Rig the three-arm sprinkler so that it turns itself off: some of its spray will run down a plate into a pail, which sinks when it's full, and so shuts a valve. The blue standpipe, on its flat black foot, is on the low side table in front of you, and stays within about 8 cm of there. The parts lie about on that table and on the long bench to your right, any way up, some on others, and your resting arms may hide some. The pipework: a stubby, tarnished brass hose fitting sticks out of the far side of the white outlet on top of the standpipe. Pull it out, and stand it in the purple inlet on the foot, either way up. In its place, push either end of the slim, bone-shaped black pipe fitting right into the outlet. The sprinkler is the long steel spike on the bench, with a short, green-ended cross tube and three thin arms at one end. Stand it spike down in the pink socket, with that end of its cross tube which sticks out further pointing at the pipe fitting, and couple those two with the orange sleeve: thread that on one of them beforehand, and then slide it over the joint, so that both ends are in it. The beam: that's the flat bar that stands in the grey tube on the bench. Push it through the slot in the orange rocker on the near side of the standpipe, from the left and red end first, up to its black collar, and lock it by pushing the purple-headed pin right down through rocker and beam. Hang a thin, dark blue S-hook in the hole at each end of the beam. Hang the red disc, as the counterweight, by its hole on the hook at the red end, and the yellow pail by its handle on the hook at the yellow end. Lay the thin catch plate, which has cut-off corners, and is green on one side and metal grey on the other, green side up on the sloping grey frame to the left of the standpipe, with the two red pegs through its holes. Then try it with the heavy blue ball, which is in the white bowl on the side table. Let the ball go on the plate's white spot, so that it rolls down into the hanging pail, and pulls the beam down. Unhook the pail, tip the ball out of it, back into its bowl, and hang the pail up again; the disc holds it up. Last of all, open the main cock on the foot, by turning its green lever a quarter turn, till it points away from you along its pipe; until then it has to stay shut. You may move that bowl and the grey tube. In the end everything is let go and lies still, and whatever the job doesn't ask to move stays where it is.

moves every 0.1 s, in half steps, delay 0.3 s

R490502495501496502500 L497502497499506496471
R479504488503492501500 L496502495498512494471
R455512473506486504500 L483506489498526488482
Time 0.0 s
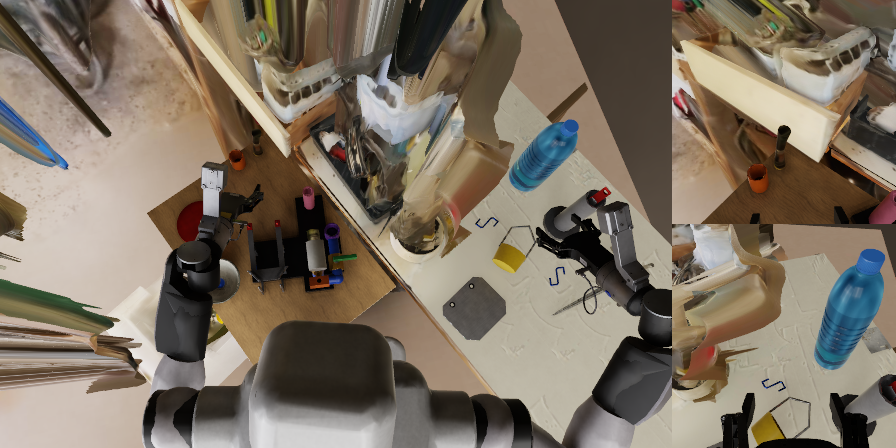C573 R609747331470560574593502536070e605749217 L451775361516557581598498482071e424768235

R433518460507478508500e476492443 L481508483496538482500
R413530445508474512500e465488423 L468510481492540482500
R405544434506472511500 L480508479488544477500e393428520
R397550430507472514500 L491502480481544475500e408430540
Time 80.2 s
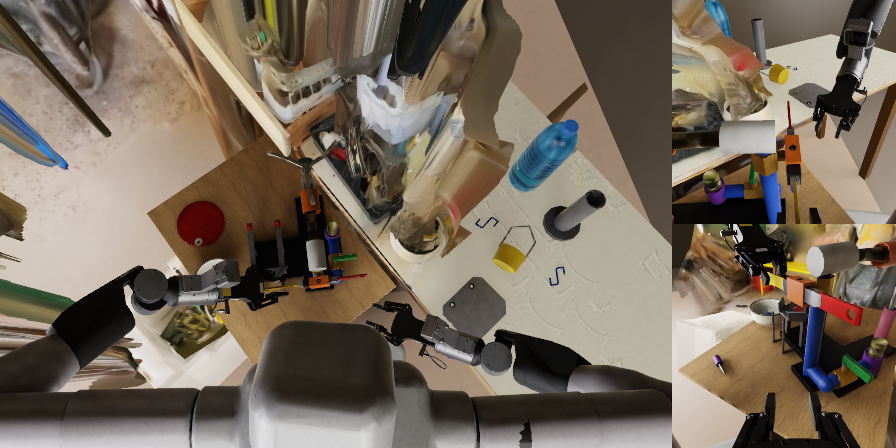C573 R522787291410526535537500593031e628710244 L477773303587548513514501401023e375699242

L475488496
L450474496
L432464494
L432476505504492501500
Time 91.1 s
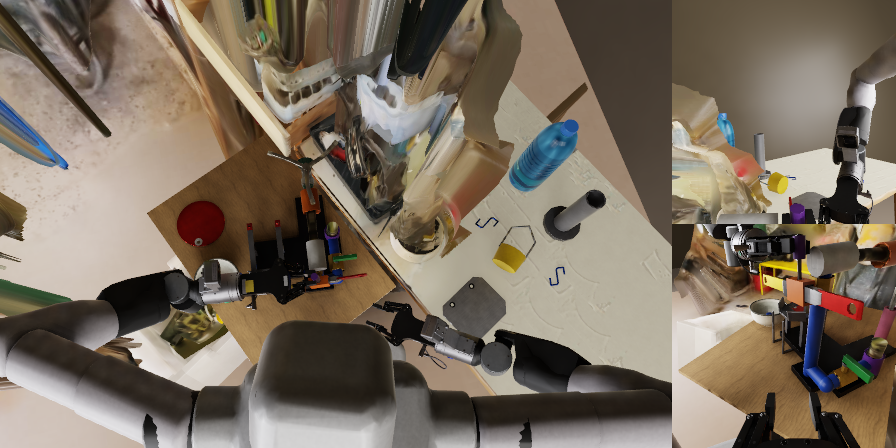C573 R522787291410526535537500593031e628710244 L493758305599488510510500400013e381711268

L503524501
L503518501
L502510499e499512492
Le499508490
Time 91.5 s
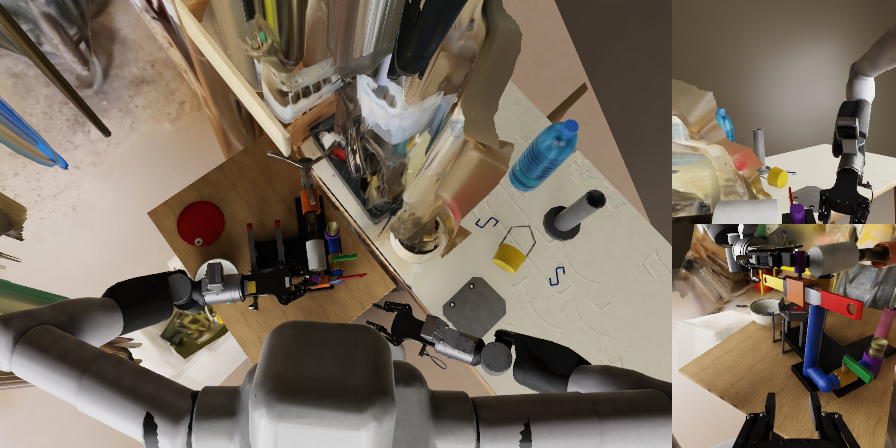C573 R522787291410526535537500593031e628710244 L494762305599489509509502400014e382713270

hold
hold
hold
R502496506506498500523 L498502501498500501514
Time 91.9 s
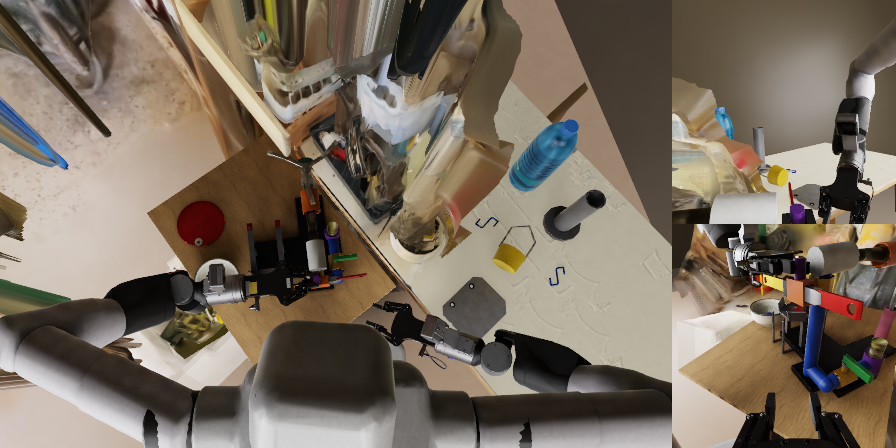C573 R522787291410526535537500593031e628710244 L494764305599489509509502400013e382715270

R503490509514496497523 L498502501498500501506
R506478523530494496514
R507464533546492497500
R512458536554488496500 L488500502
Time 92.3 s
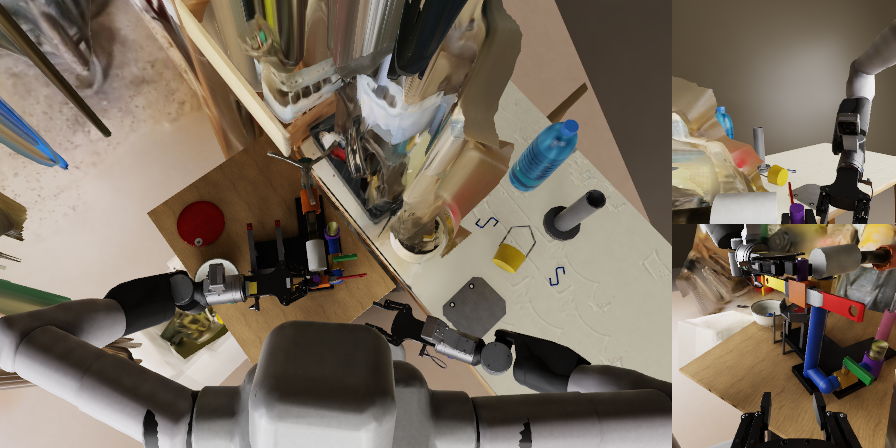C573 R522786292410525535535497594045e628710244 L494764305599489509509501400018e382715270

R516454533557486493500 L475502500
R521454531558484490500 L449500501501498502500e482488462
R524456526558482490500 L434496504500498506500e477480447
R528462520557480487500 L417488524495490517500
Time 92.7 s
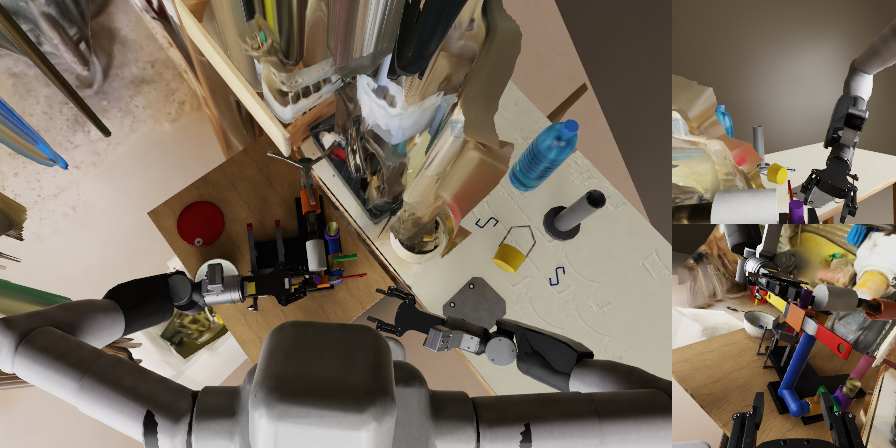C573 R523779296407516534527465590053e628709244 L492764305599489509509501400019e381714268

R531468517556480485500 L412480539493486522500
R538474517555480481500 L408482551489482523500
R541480513554478479500 L408492557483482525500
R548488515553478475500 L405510563483482525500
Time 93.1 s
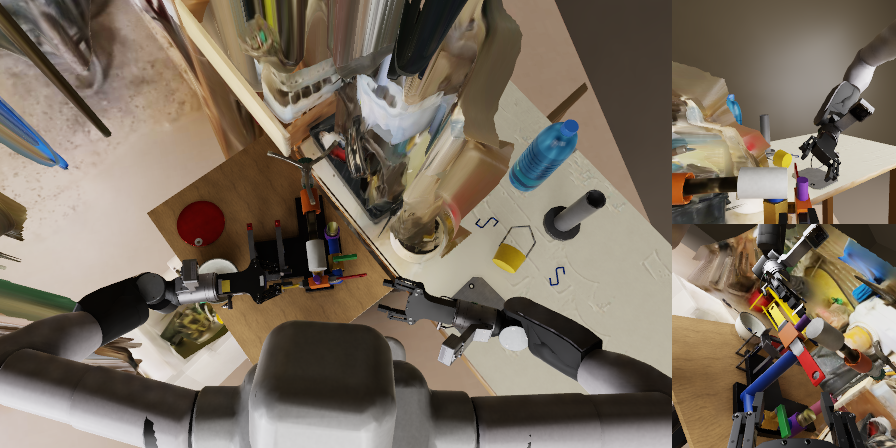C573 R527771299404511525510429570053e628706243 L478764308599498513513498401019e377709258

R551496518550478472500 L403522570484480522500
R558504522548478468500 L404528565491486522500
R564508526548480467500 L408524557499492522500
R571514533544480463500 L414514551509496520500
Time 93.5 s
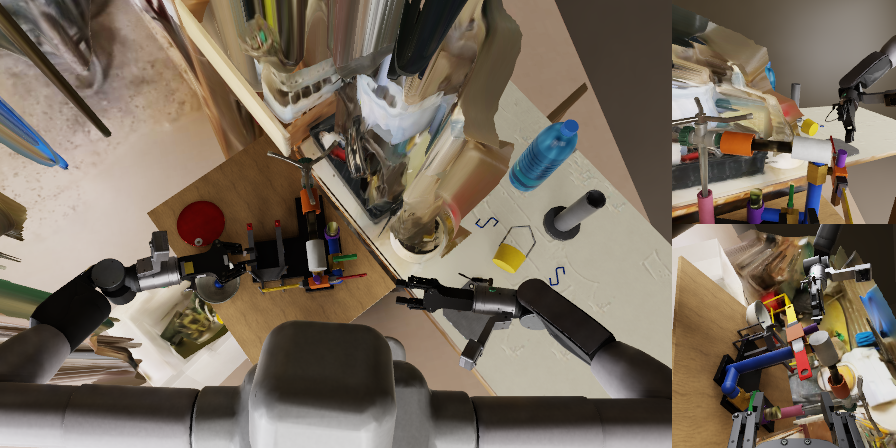C573 R535768301403519513487408538053e629703241 L459765319595518524527489404019e375702246

R576518535544480462500 L421506542515502518500
R580520542541480460500 L447500529513502512500
R586522546541480458500 L467500520507500508500
R589526556537478455500 L487498506
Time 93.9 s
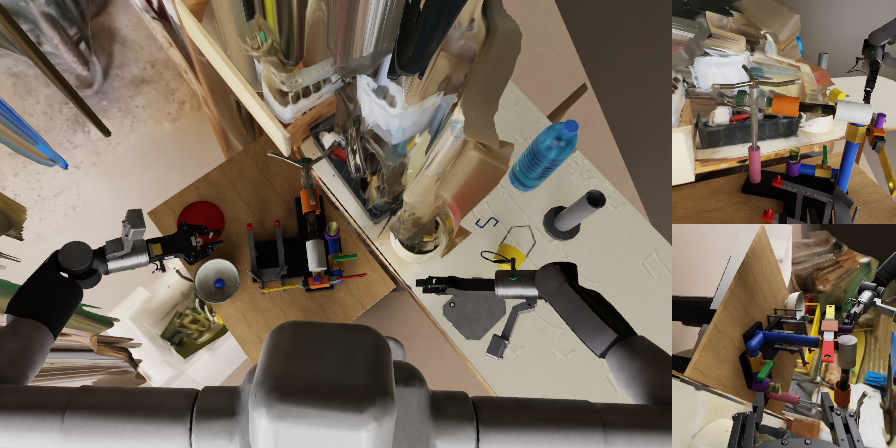C573 R548772304409541506459409502053e629700239 L441770330590531529533494406019e375701246

R591528561533478455500 L497498503
R587530567530476453500
R584534572528476452500
R572536579522472452500
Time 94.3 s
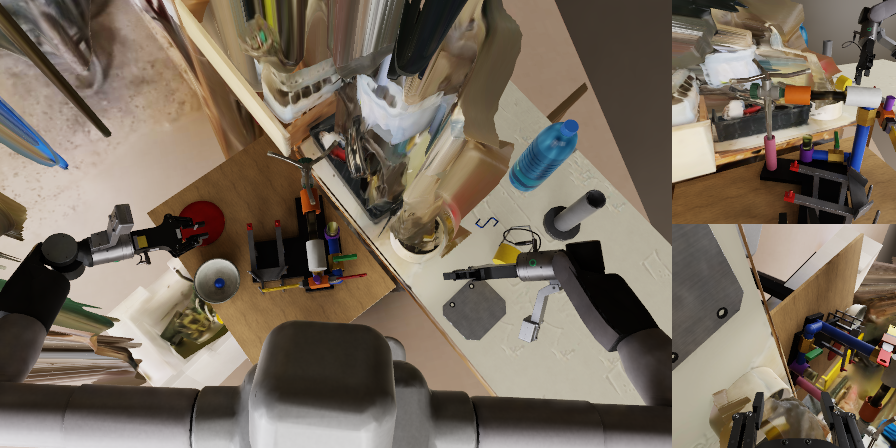C573 R567779313426566507435430470053e629700240 L435770333589535531533499406019e375701247

R564536581515470452500
R545534588513468453500e480556581
R535532589509468452500e475522593
R514526578505472460500
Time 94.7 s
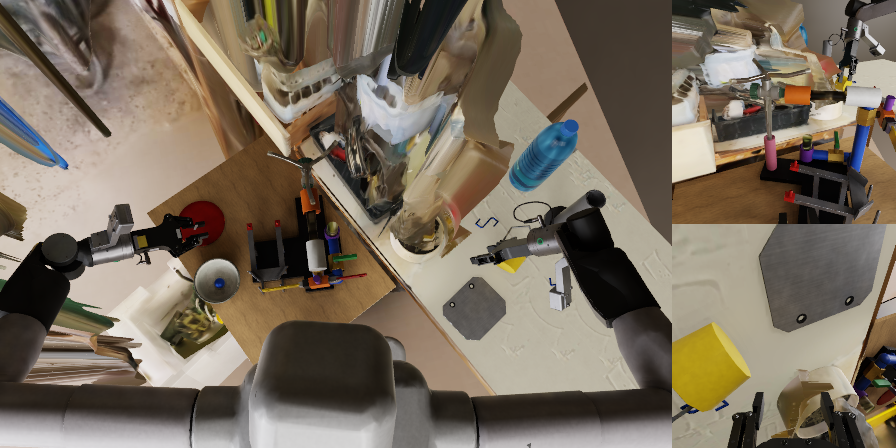C573 R585788327453588507424464446053e628705248 L435770333589535531533499406019e375701247

R518512576505472460500
R515498561507480472500
R510494541504488482500
R507498519501496491500
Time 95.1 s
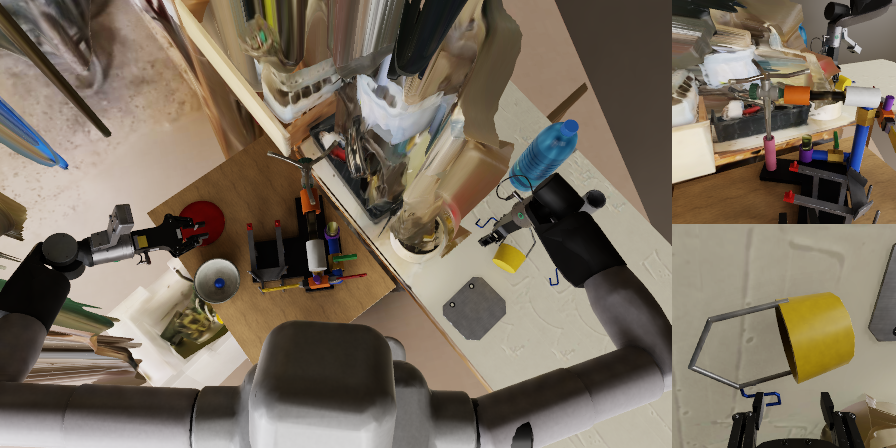C573 R592796341482598504431491428053e623709265 L435770333589535530532500405019e375701247

R501498510
R503498503
hold
hold
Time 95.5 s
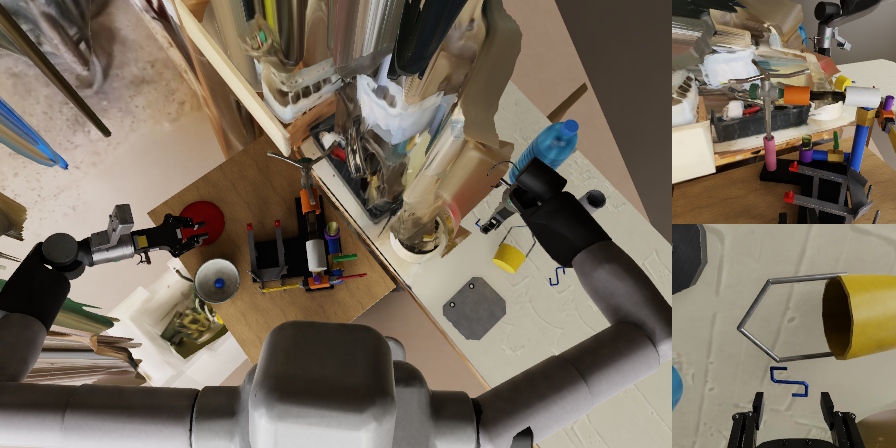C573 R593796348493600505436500423053e620704274 L435770333589535530532500405019e375701247

R500508500
R498518501503502501500
R496530501
R496536499501502502500e495496510
R497528499e494488513
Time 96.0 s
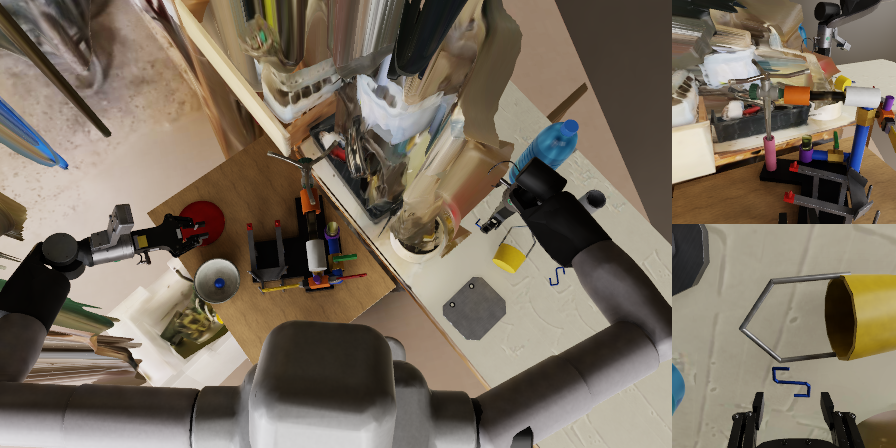C573 R593797349493600506436500423053e620704274 L435770333589535530532500405019e375701247

R504514501
R502506506
R501508502
R500506500e496488508
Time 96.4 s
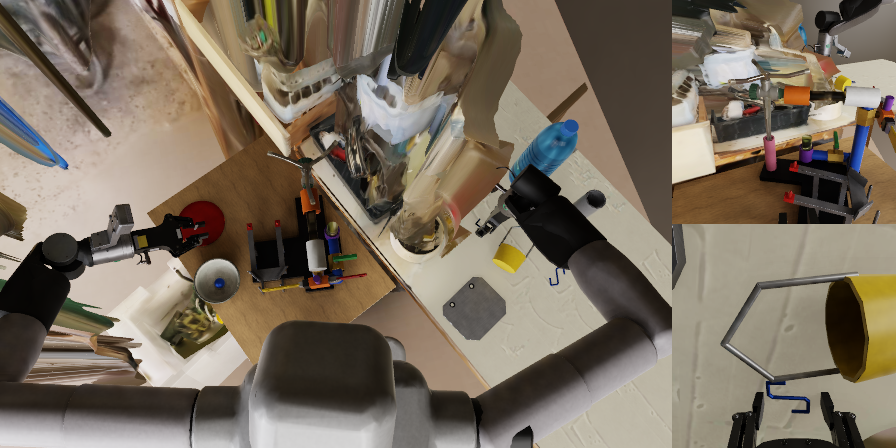C573 R593802348492599506435500424053e619704276 L435770333589535530532500405019e375701247

Re498486505
R501502497
R501502497
R501502497
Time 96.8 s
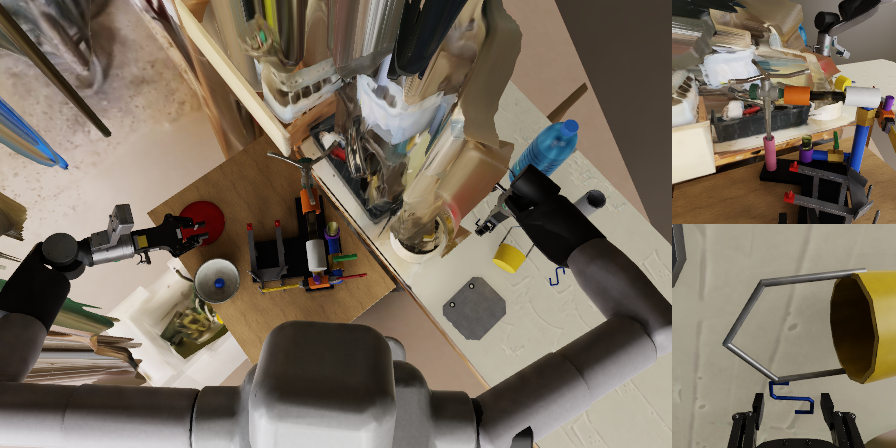C573 R592803349492599507435500424053e618703276 L435770333589535530532500405019e375701247

R501504497
R501504497
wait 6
R501504497
R501504497
R501504497
R501504497
R501504497
R501504497
R501504497
R501504497
R501504497
R501504497
R501504497
R501504497
R501504497
R501504497
R501504497
R503502497
R503500497
R503502497
R503502497
R503502497500500500460e498484505
R503502497500500500460e498484505
R505502496499500498460
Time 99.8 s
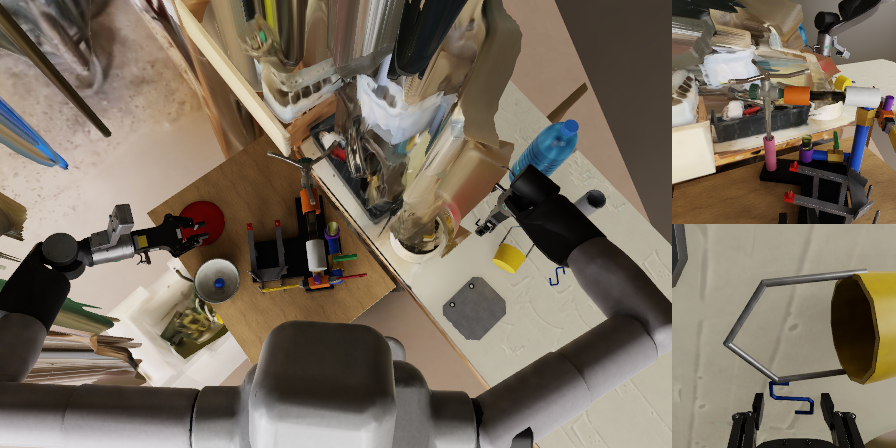C573 R592803349492599507435500424053e618702277 L435770333589535530532500405019e375701247

R503502497497500499460
R501502497498500501460
R501502497500500500460
R501502497
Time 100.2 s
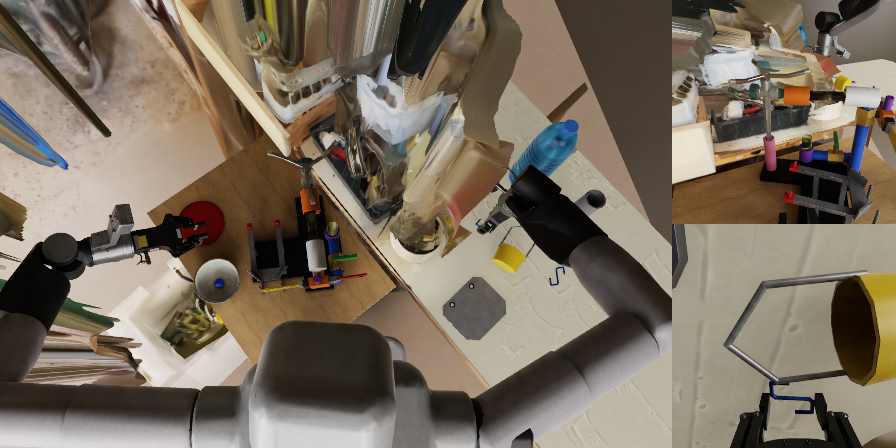C573 R593803349492599507435500424041e618700277 L435770333589535530532500405019e375701247

R501502497
R501502497
hold
hold
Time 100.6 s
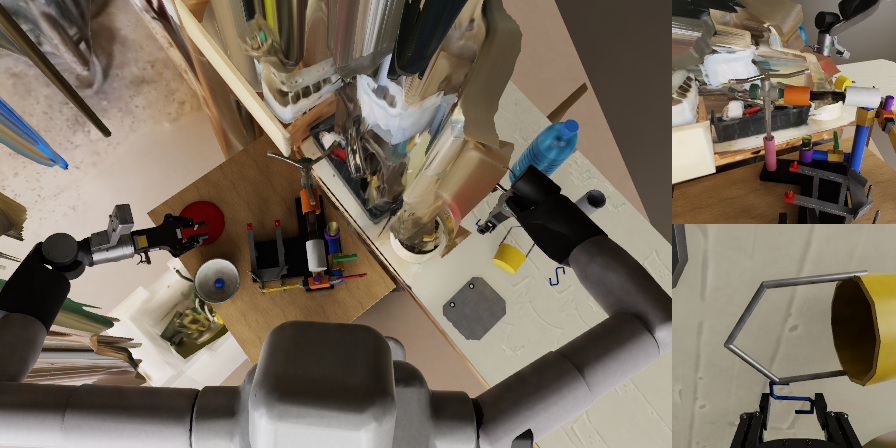C573 R593803349492599507435500424041e618700277 L435770333589535530532500405019e375701247

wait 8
R503488497
R506474494
R508450499503504501490
R511434507508510504490
R515432518517524513490e524480454
R516436526524538519490e528492440
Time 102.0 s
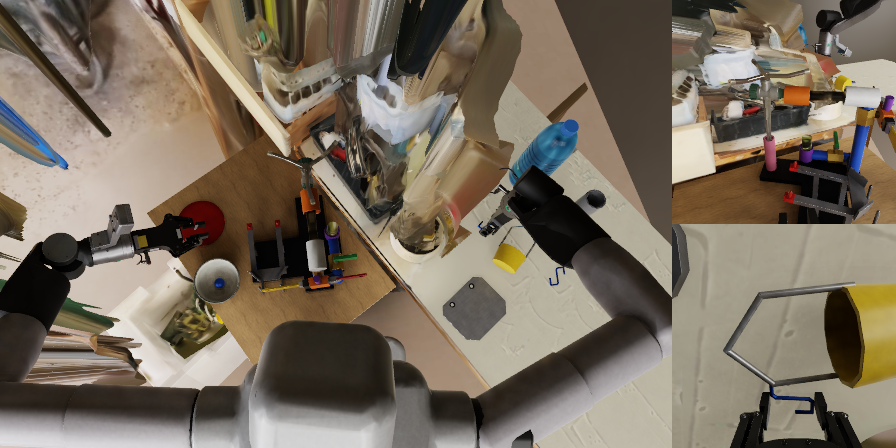C573 R594801347492599506435499424041e619699275 L435770333589535530532500405019e375701247

R522436522523544524490
R519432517523548530490
R519432506518548534490
R515436495515546537490
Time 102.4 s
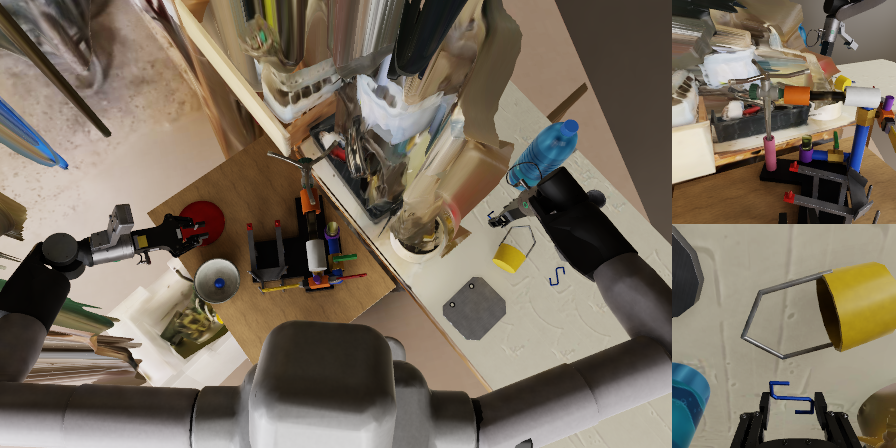C573 R597789350485597519420500439041e624697265 L435770333589535530532500405019e375701247

R512438487512546540490
R508440480508544542490
R503442473502540544490
R497442467499538547490
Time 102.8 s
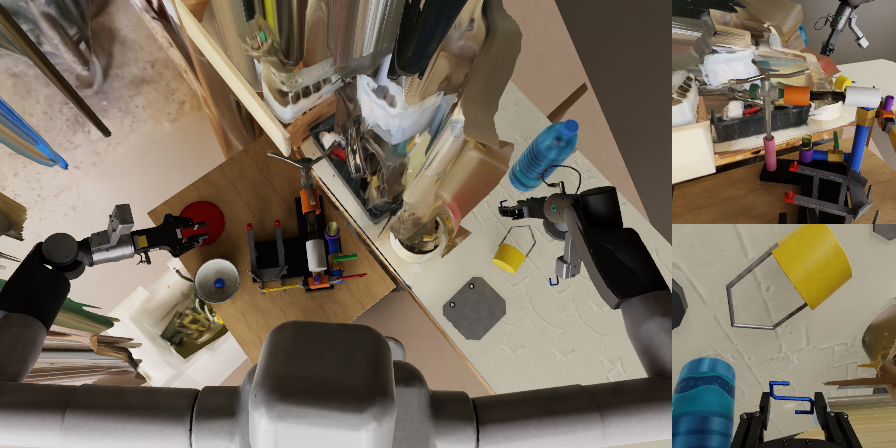C573 R599777350471588538407482469041e628699249 L435770333589535530532500405019e375701247

R493448462496536548490
R489452457492532549490
R482458453488530551490
R477462451485528550490e490486446
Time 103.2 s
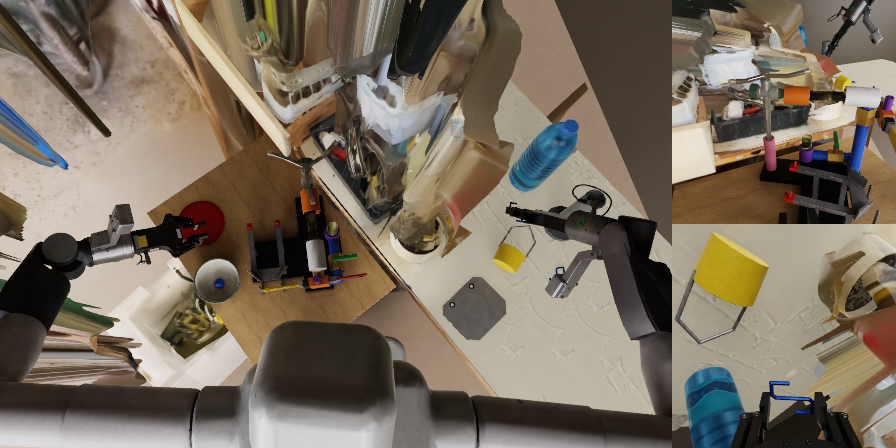C573 R598766343455576548413450497041e628702234 L435770333589535530532500405019e375701247

R469470447479524550490e491476455
R465484442472522548490
R457490443470520547490
R449490446467518545490
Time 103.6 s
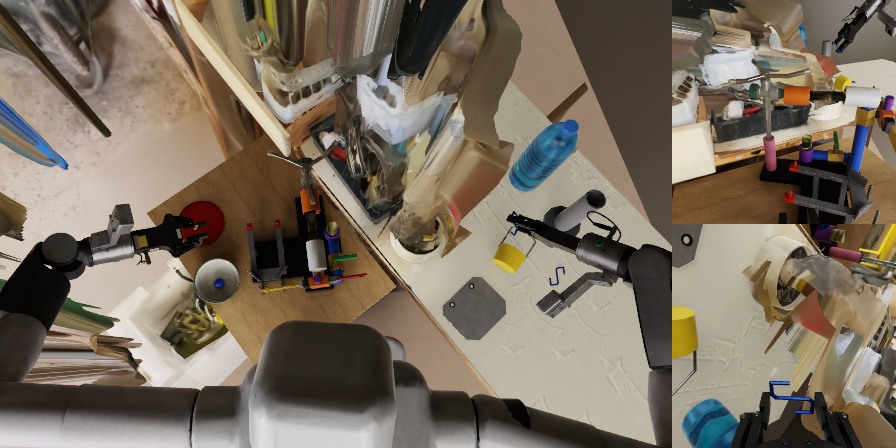C573 R592757333440560552440422520041e626702222 L435770333589535530532500405019e375701247

R442498448464516544490
R436502450462514543490
R429510453457512540490e498458507
R424514457454510537490e502460518
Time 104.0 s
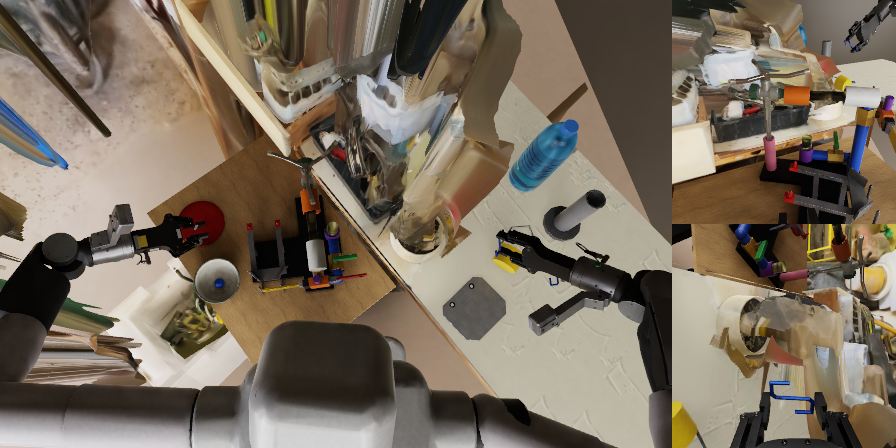C573 R583755322428548549475415546041e625697216 L435770333589535530532500405019e375701247

R413524458450506534490
R409526464448504533490
R401528471447502529490
R397530477445500525490
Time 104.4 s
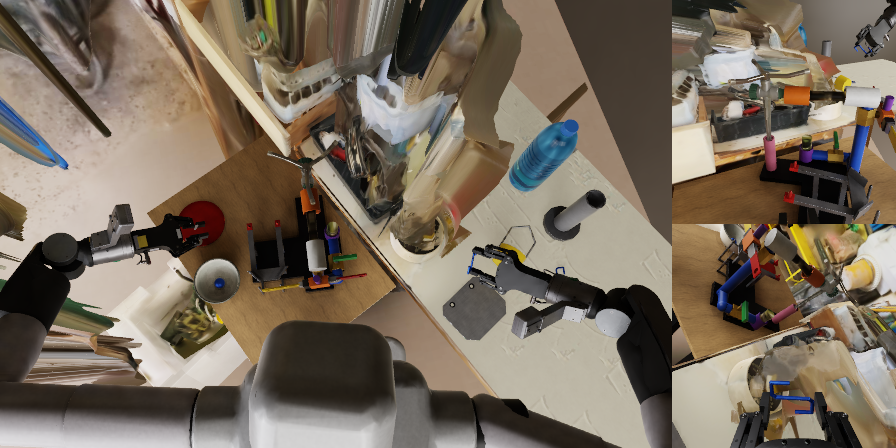C573 R568756313419540543504431572041e624691217 L435770333589535530532500405019e375701247

R389532486445496523490
R387536493443494520490
R387538499448492516490
R391536504451492513490
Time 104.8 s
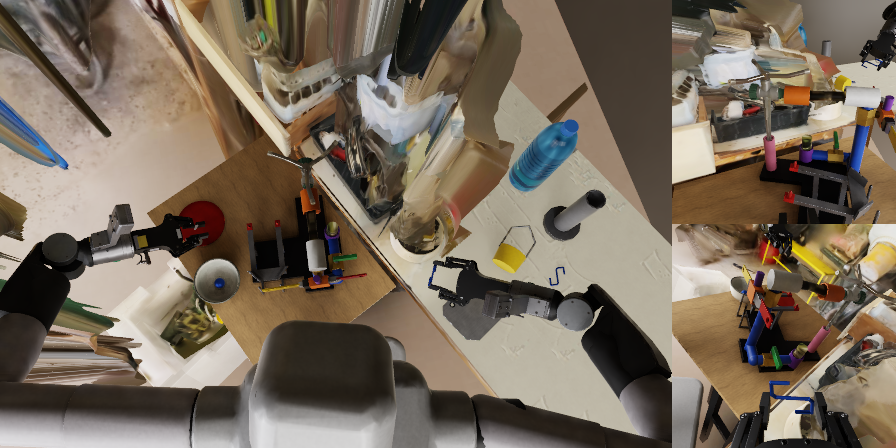C573 R548763308412538530518468593041e627693226 L435770333589535530532500405019e375701247

R412526507465494508490
R428516506479494505490
R449506505491498503490
R461498503
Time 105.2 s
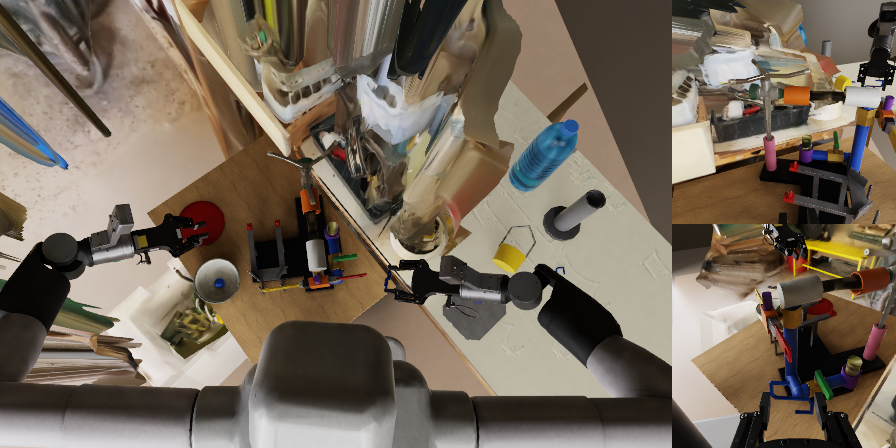C573 R527771307408537513516507598041e628703243 L435770333589535530532500405019e375701247

R478496499
R492496501e499510498
Re501508496
hold
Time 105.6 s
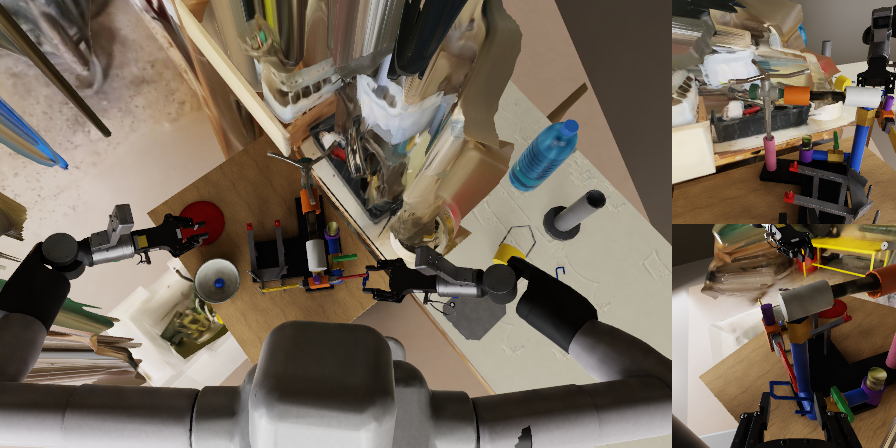C573 R518773307407536509515515598041e627709251 L435770333589535530532500405019e375701247

hold
R499498504
R499498504
hold
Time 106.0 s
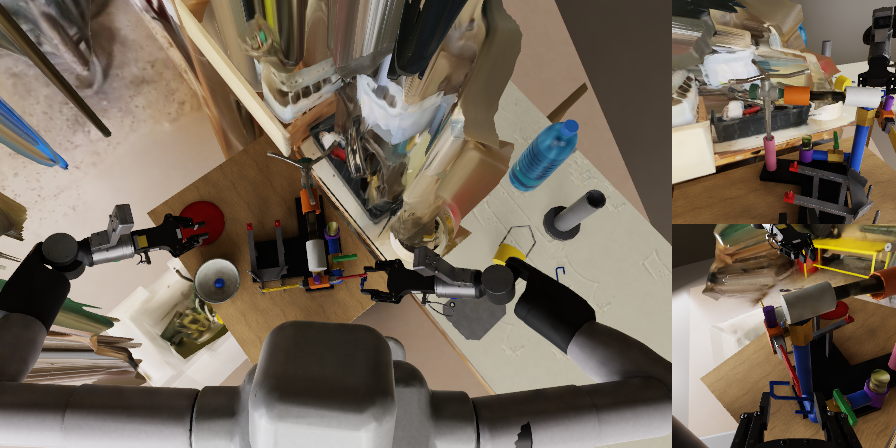C573 R517773307407536509515515598041e627710250 L435770333589535530532500405019e375701247

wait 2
R500500500
R499500496504500499490
R499502503
R501502508
R503504516498500501490
R503502520496502501490
R500502513488504502490
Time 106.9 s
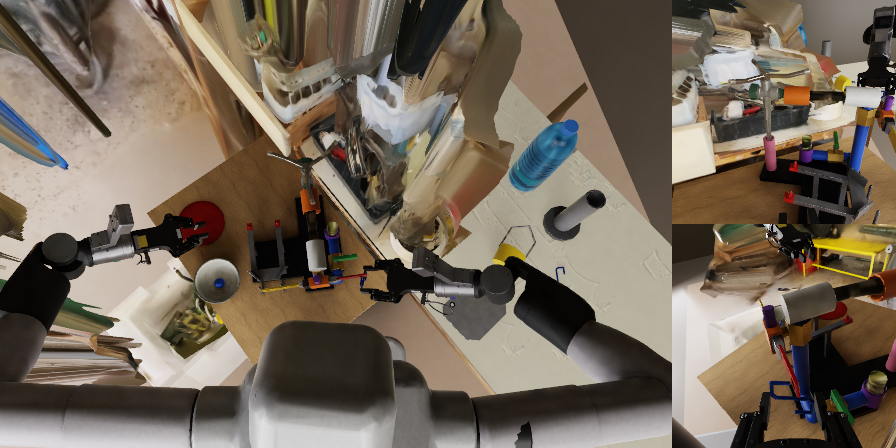C573 R517773308407536509515513598041e627710250 L435770333589535530532500405019e375701247

R501500502480506503490
R501500497475506502490
R501502497475506502490
R500502500478506503490
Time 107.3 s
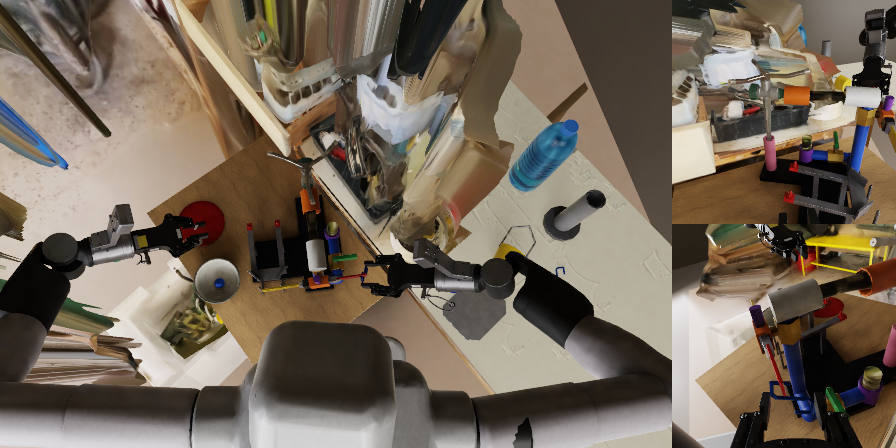C573 R518774310407536509517519597041e627711252 L435770333589535530532500405019e375701247

R499502498478506503490
R499502496478506503490
R501502496476506504490
R500502494476506504490
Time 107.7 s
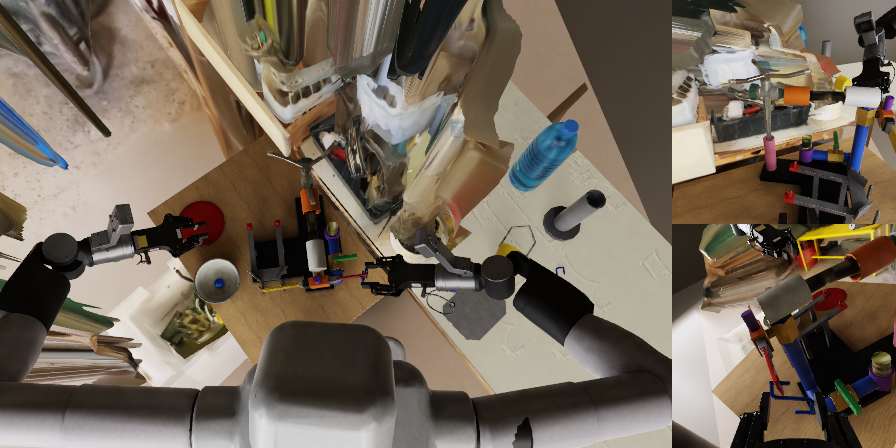C573 R518774310407536507520536591041e626711253 L435770333589535530532500405019e375701247

R500504494475506502490
R500504494480504503490
R501502496484504503490
R499502496490502501490
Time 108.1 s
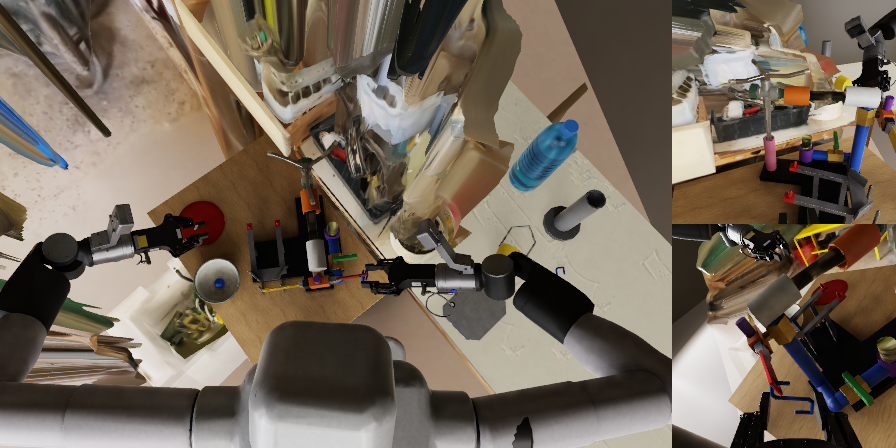C573 R518774309406534505524551582041e626712253 L435770333589535530532500405019e375701247

R499502496
hold
hold
hold
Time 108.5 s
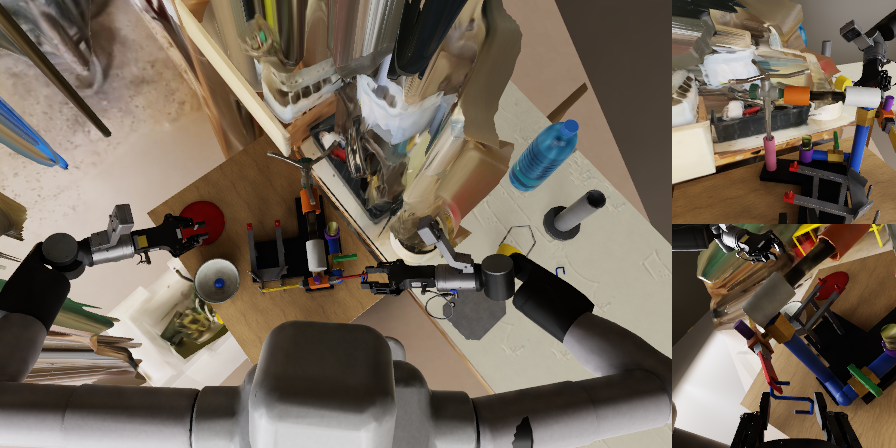C573 R518775309406534504524559577041e626712253 L435770333589535530532500405019e375701247

R500500500500500500514 L499506504498500505540
R500500500500500500512 L501514508497500510540
R500500500500500500510 L502526518493498522535
L503540527486496532516
R515496499 L505548539484496539506
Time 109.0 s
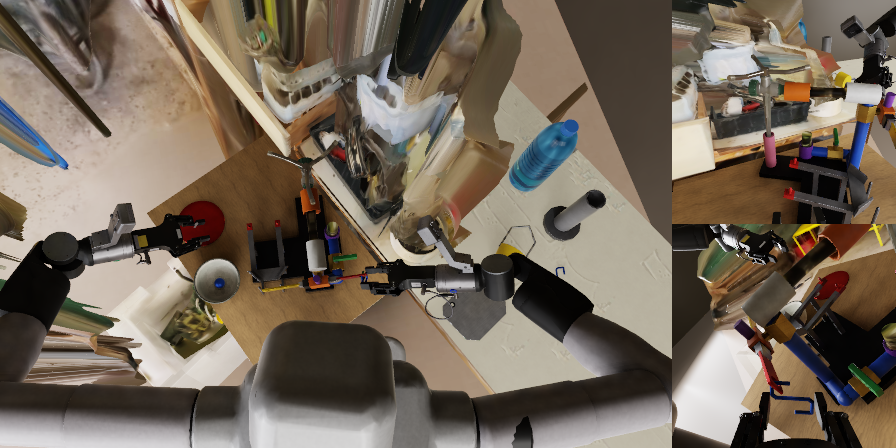C573 R518775308406534504524559577046e626712253 L434771334588537530532500405040e375701247

R527490499 L506558542482496546500
R541490496506502498500 L509560544479494550500
R544492493510504499500 L509558544479494550500
R524510477525506498500 L509558545480496551500
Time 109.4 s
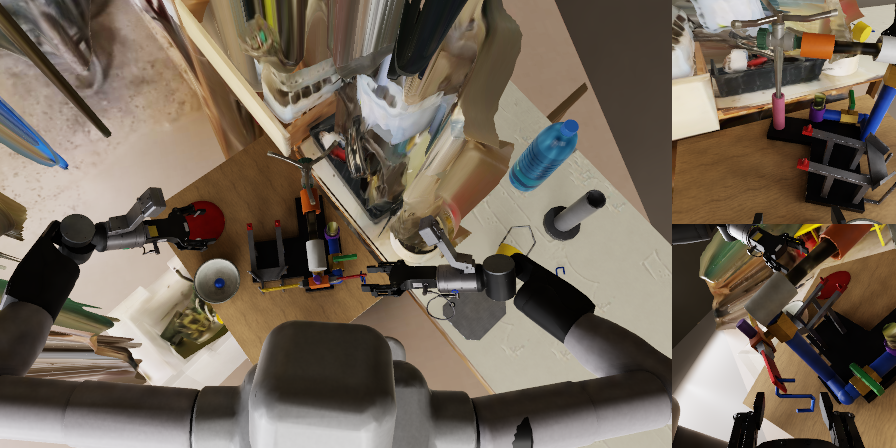C573 R519774308406533503524560577051e627711252 L434782339574562527536498407066e375702251

R502530463537506496500 L509560545480498551500
R489542443546508497500 L509562545479498550500
R487548437552510497500 L507566544479496550500e565528613
R485548433546508497500 L505558539482496545500e571530600
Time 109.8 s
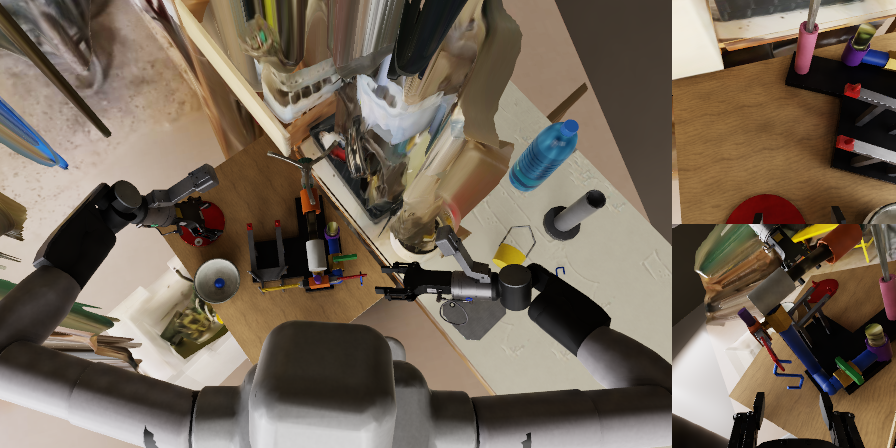C573 R525775306407534512528547584051e628707246 L433796348543589517542497409066e379704266

R485544439541508496500 L512552530483496536500
R487530458527506499500 L505536520490498525500
R491520469515502501500 L504524511493500517500
R497510486506500500500 L497512503496498508500
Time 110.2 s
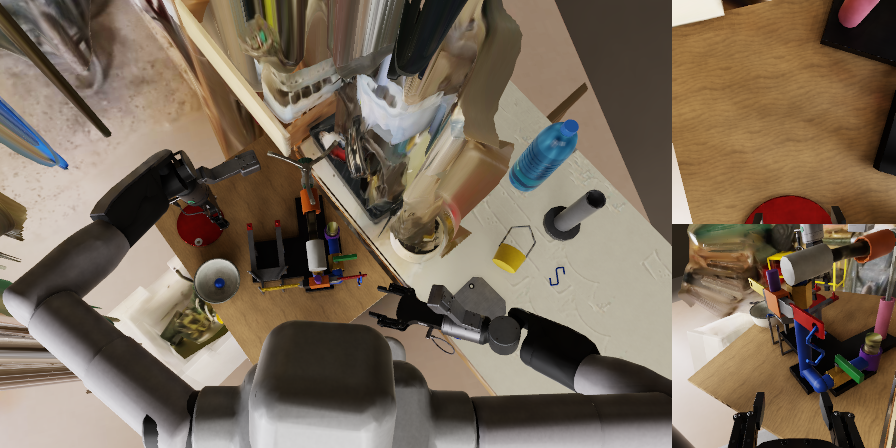C573 R523783297409529530535510593051e628707243 L434807356510599504545499411066e391708287

R500504494 L500506500
L497502499
L497502499
hold
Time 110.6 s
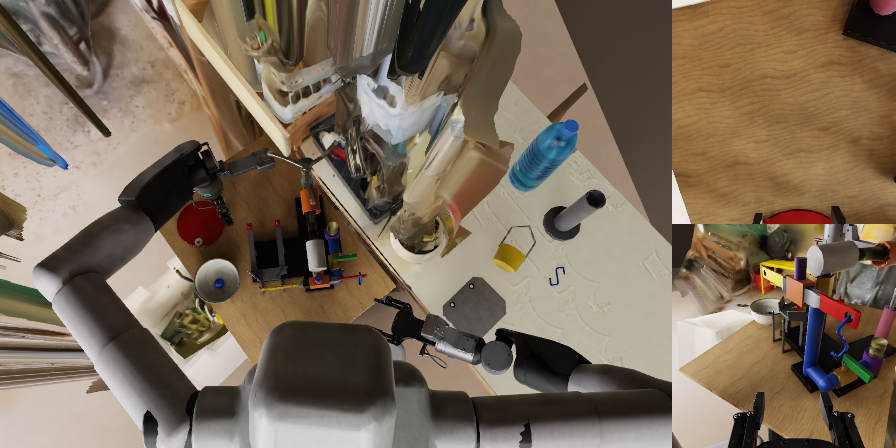C573 R522787292410526535536500593051e628710244 L435811358500600500546500411066e398710295

hold
hold
hold
hold
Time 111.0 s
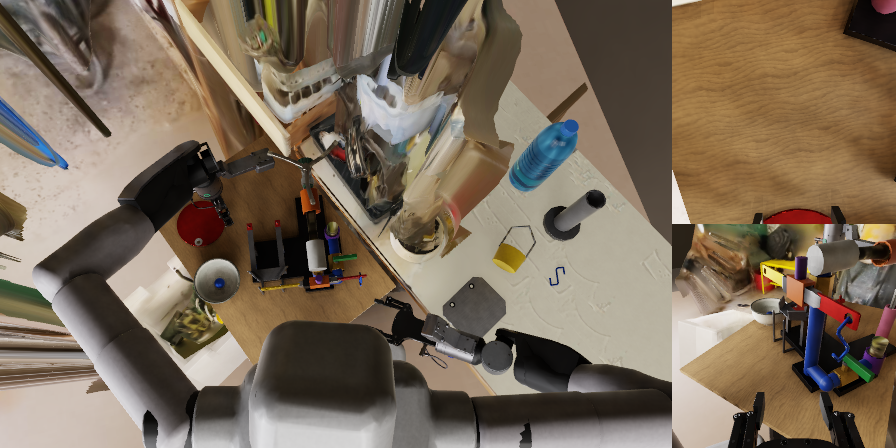C573 R522787291410526535536500593051e628709244 L434812358500600500546500411066e398710295

hold
hold
hold
hold
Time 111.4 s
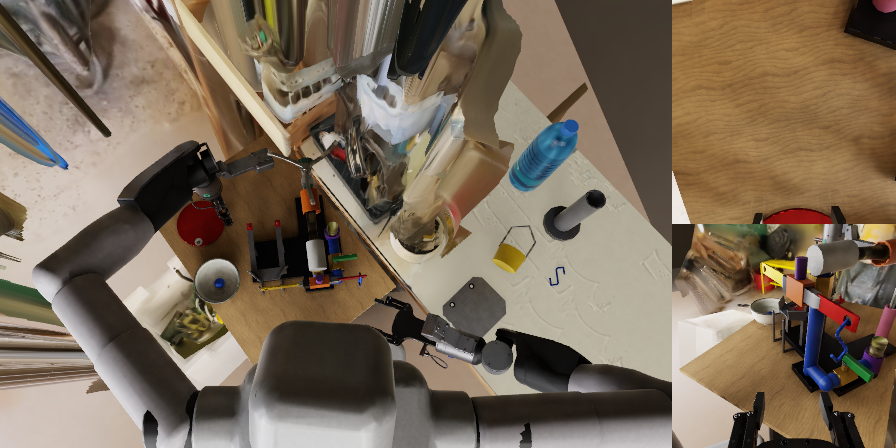C573 R522787292410526535536500593051e628709244 L434812358500600500546500411066e398710295

hold
hold
hold
hold
